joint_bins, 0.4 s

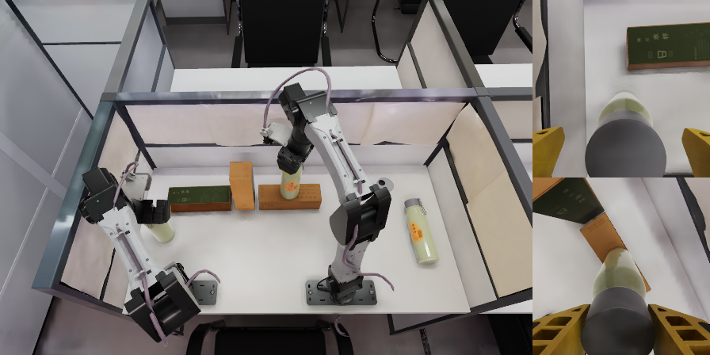R joints 22 101 111 -91 -5 -37, 306 -90 251, 11 14 -98, 86 -51 2, 45. L joints 36 57 56 -70 15 35, 187 318 184, 41 -1 -91, -2 -100 0, 93. Camera -190 -33 992, 51 2 -86, 0 -100 -2

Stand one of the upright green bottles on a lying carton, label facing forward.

128 129 128 127 129 129 226 127 129 128 128 126 126 145
